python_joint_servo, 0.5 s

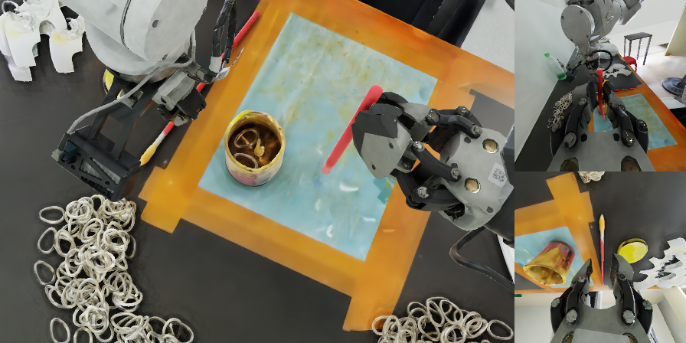R joints -36 -56 23 -93 -35 57 87, 379 -140 60, 0 0 -100, -6 -100 -1, 33. L joints 53 -43 -32 -87 77 -45 43, 345 53 226, -3 -100 0, -99 3 -16, 8. Camera 538 39 643, -24 -10 -96, -51 86 4
right.servo_j([-0.624, -0.979, 0.401, -1.625, -0.604, 0.999, 1.525])
right.gripper.move(0.033)
left.servo_j([0.926, -0.745, -0.550, -1.523, 1.340, -0.791, 0.758])
left.gripper.move(0.008)

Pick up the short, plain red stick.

right.servo_j([-0.666, -0.997, 0.412, -1.584, -0.601, 0.972, 1.468])
right.gripper.move(0.032)
left.servo_j([0.924, -0.747, -0.548, -1.520, 1.340, -0.791, 0.761])
left.gripper.move(0.000)
